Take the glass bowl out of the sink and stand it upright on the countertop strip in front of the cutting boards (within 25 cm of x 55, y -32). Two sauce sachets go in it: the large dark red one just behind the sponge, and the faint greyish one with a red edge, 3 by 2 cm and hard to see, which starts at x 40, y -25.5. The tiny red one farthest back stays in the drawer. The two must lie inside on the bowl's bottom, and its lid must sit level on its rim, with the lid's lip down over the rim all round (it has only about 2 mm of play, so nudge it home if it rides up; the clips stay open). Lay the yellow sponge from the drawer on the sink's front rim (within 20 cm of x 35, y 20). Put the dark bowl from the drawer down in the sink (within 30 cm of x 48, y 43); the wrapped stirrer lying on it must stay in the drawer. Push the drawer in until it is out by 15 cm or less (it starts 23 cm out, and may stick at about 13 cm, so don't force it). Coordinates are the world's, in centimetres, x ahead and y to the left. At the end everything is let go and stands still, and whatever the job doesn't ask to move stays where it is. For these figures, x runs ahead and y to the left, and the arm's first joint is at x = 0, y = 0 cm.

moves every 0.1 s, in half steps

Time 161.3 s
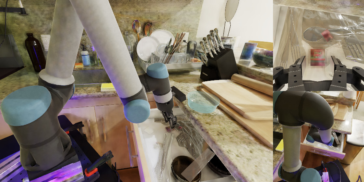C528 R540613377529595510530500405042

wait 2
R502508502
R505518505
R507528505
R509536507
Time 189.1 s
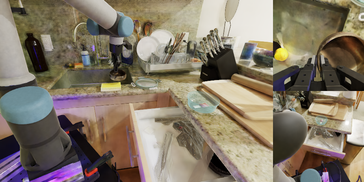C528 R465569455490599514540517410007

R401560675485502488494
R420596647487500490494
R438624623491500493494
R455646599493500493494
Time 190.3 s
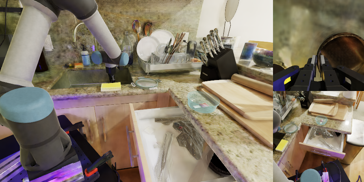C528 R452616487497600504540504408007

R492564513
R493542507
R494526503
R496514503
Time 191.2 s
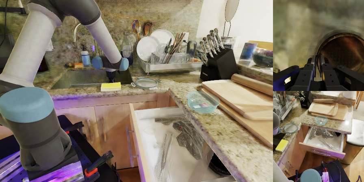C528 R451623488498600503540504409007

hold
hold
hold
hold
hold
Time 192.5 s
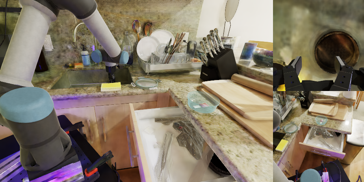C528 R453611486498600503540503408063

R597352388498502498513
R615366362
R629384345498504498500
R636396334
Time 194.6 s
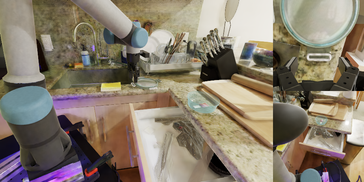C528 R494581437499600500537500407070

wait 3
R500508500498502498500
R502518500
R502530498
R502540500
R500542500
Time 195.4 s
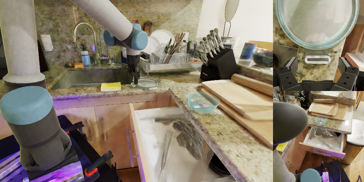C528 R495583437500600500536500407070

R498542500
R498532502
R498522502
R498514502
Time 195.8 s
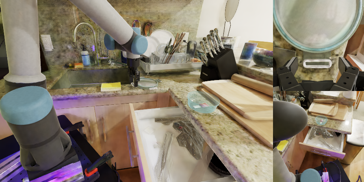C528 R495587436500600499536499407070

R498508502
R498504502
hold
hold
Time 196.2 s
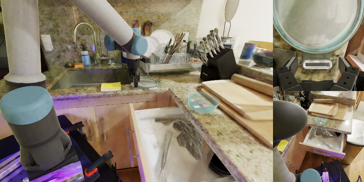C528 R495588436500600499536499407070

hold
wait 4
R500500500500500500460
R500500500500500500460
R500500500500500500460
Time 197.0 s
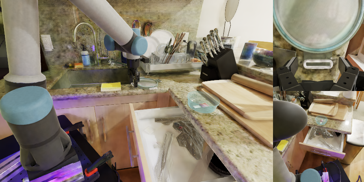C528 R495588437500600499536499407063

hold
R500500500500500500460
R500500500500500500460
R500500500500500500460
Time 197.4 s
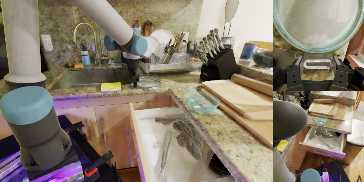C528 R495588437500600499536499407047

R504488499500500500460
R506478497
R538462475500504500490
R570448455
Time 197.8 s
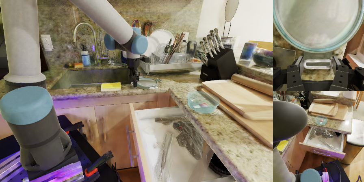C528 R496587436500600499536499407047

R612438428500512500490
R645434406500518500490
R669434391500520500490
R683436380500522500490
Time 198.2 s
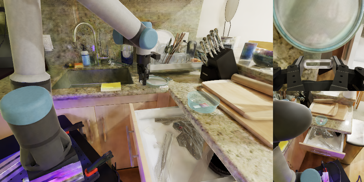C528 R511580426499600499531499405047

R690438373500522500490
R692440370500522500490
R684446373500522500490
R675452375500522500490
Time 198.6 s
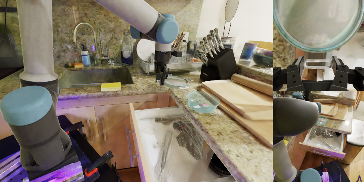C528 R533573412499600499522499402047

R645464390500516500490
R619474405500512500490
R583488422500508500490
R555500436
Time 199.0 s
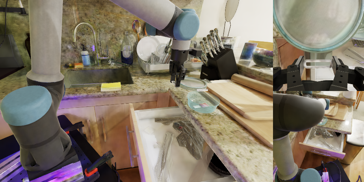C528 R547570400499600499517499401047

R532502456
R518504472
R512502483
R507500491
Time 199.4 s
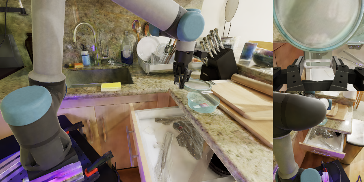C528 R550570396499600499516499401047

R505500493
R505500495
R505500495
R504500497
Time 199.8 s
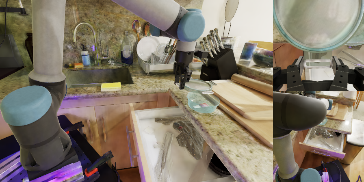C528 R550570396499600499516499401047

hold
hold
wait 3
R499502480501500494490
R499506460501500490490
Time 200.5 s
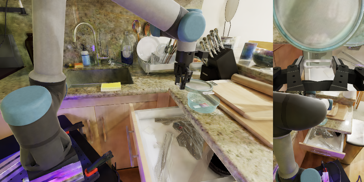C528 R551570395499600499515499401047

R498512423502500482490
R498516393503500474490
R497522395503500476490
R498526407503500478490
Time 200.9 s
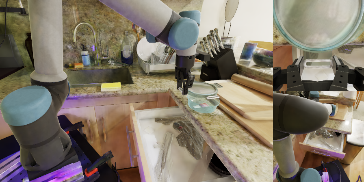C528 R551572385508600500515499401047

R498532435502500484490
R501538460501500490490
R507532481
R515524492
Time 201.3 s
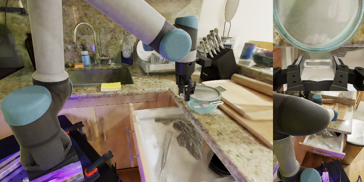C528 R552576378513599501515498401047

R514518498499500504490
R512512502499500508490
R508506501498500512490
R504504501498500514490
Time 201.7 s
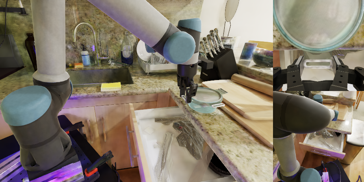C528 R554577378511599500515498401047

R502502502498500516490
R500502502498500518490
R500502502498500518490
R500500502498500518490
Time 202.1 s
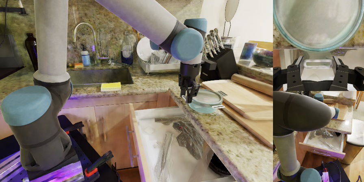C528 R554578378504600499515499401047

R500500502498500514490
R500500502499500510490
hold
hold
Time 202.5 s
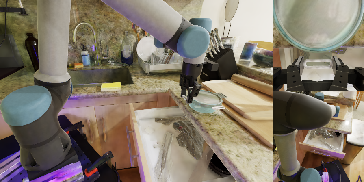C528 R554578378500600499515499401047

hold
hold
hold
hold
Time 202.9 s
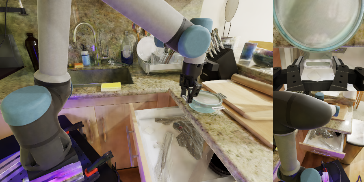C528 R554578378499600499515499401047

R498500502500500498523
R498500502500500498523
R498500500500500498523
R498500500500500500523
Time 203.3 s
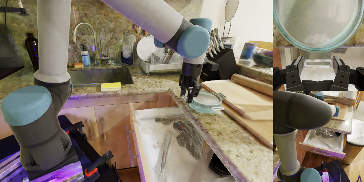C528 R554578379499600499515499401059

R498498500500500500519
hold
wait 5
R482498496
R465494493
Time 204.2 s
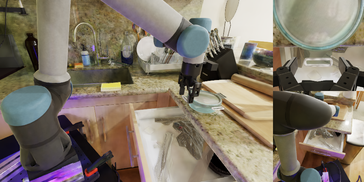C528 R553577378499600499515499401070

R415484485
R374476478
R337478467
R312484456
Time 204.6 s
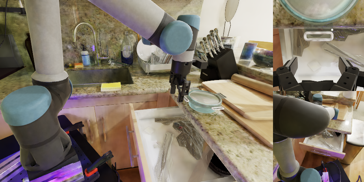C528 R540575376499600499515499401070

R300504442
R293522431
R297552419
R302574408502500498500
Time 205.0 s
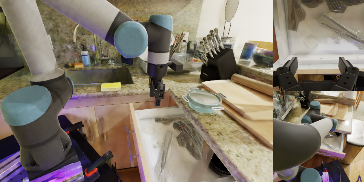C528 R515577369499600499516499401070

R321598406
R337614406
R375626425
R409632442
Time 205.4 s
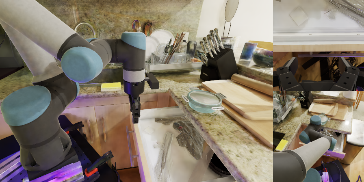C528 R496589358499600499516499401070

R448624465
R478612481
R501584492
R518558498
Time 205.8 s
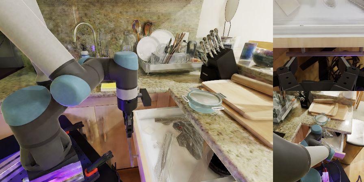C528 R491603355500600499516499401070

R530534502
R536518503
R558510507
R575504512
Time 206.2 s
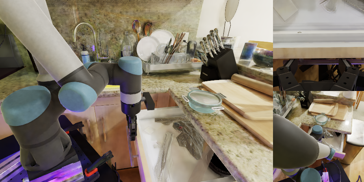C528 R494606355499600499516499401070

R593502514
R605500518
R611500518
R615500519
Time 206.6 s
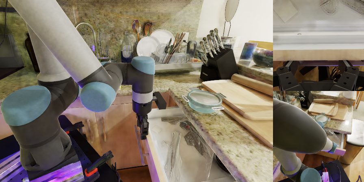C528 R505606356499600499516499401070

R617500519
R617500519
R605500518
R591500514
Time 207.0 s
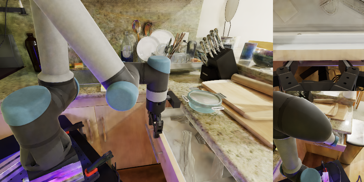C528 R519606359499600499516499401070

R573500511
R557500509
R539500507
R528500504
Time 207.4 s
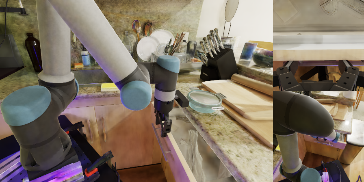C528 R526606360499600499516499401070

R518500502
R512500502
R508500501
R506500501
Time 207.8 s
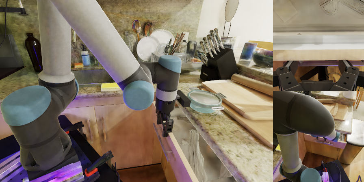C528 R527606360499600499516499401070

R506500501
hold
R490484499500500500515
R476470497500500500515
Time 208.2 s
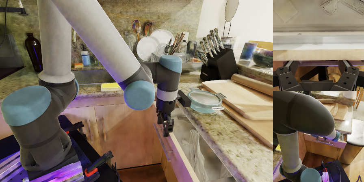C528 R528606360500600500516500401070

R472424496500500500515
R468382496500500500515
R472352494
R476332495
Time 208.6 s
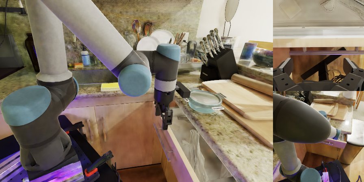C528 R525594360500600500516500401085

R480352495
R484378496
R488418496
R492450497
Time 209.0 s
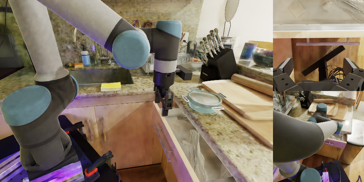C528 R523579360500600500516500401085

R495472495
R497486496
R497494496
hold
